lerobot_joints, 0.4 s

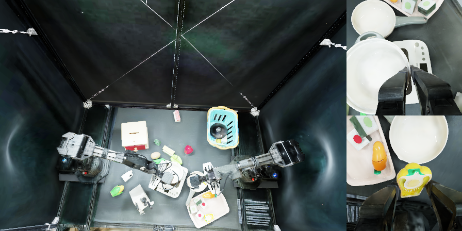R joints 15 -13 33 0 69 1, -74 -211 129, 0 -1 -100, 97 25 0, 36. L joints -7 4 26 -23 24 36, -87 8 121, -25 -59 -77, -91 41 -1, 3. Camera -232 29 1236, 44 -3 -90, 3 -100 5
{"right_j1.pos": 15.0, "right_j2.pos": -12.6, "right_j3.pos": 32.9, "right_j4.pos": 0.4, "right_j5.pos": 69.4, "right_j6.pos": 1.2, "right_grip.pos": 58, "left_j1.pos": -6.5, "left_j2.pos": 3.9, "left_j3.pos": 25.8, "left_j4.pos": -23.4, "left_j5.pos": 23.5, "left_j6.pos": 35.6, "left_grip.pos": 5}

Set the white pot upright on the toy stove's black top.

{"right_j1.pos": 15.0, "right_j2.pos": -12.6, "right_j3.pos": 32.9, "right_j4.pos": 0.4, "right_j5.pos": 69.4, "right_j6.pos": 1.2, "right_grip.pos": 41, "left_j1.pos": -6.6, "left_j2.pos": 6.4, "left_j3.pos": 26.8, "left_j4.pos": -25.2, "left_j5.pos": 22.2, "left_j6.pos": 38.0, "left_grip.pos": 0}
